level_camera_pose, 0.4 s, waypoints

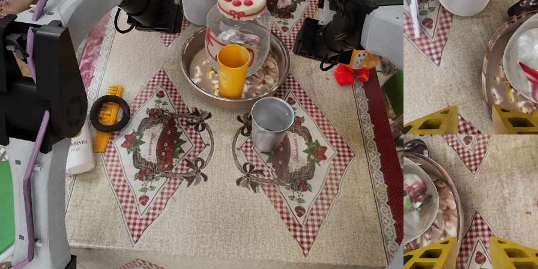R 217 533 524, -8 81 58, 97 20 -15, 27. L -83 528 594, 33 84 44, 93 -19 -32, 28. Camera 657, -2 86 51, 100 2 0
R554633381492581558597520485027 L479632399533584544593481468028

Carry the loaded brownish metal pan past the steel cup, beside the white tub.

done
